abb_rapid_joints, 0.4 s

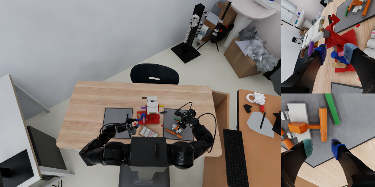R joints 39 46 -56 61 42 34 -56, 277 -267 54, 1 1 -100, 75 -66 0, 29. L joints -7 -48 41 88 23 -6 -39, 246 59 163, 39 -88 -27, -68 -7 -73, 29. Camera -111 17 1246, 47 2 -88, 2 -100 -2
T_ROB_R: MoveAbsJ [39.3,46.4,-55.8,60.8,41.5,34.3,-55.8], vmax, fine, tool0;
T_ROB_R: g_MoveTo 28.8;
T_ROB_L: MoveAbsJ [-6.9,-48.4,41.2,87.9,23.1,-6.3,-39.2], vmax, fine, tool0;
T_ROB_L: g_MoveTo 29.3;

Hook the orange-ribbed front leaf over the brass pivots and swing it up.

T_ROB_R: MoveAbsJ [39.9,42.2,-57.7,51.2,37.5,36.1,-49.3], vmax, fine, tool0;
T_ROB_L: g_MoveTo 29.5;
